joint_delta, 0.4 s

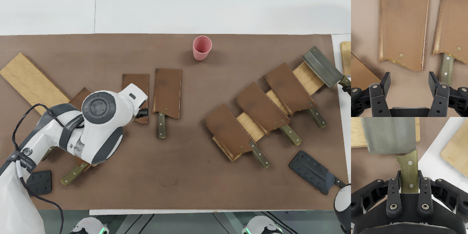R joints -9 39 -28 -81 27 117 -76, 654 -745 64, 11 8 -99, 56 -83 0, 34. L joints -20 5 -11 -116 5 126 -33, 535 157 124, 8 1 -100, 4 -100 -1, 63. Camera 436 -8 860, 12 0 -99, -1 -100 0

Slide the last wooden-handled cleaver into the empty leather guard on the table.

R507482496482495500510466 L500500500500500500500501
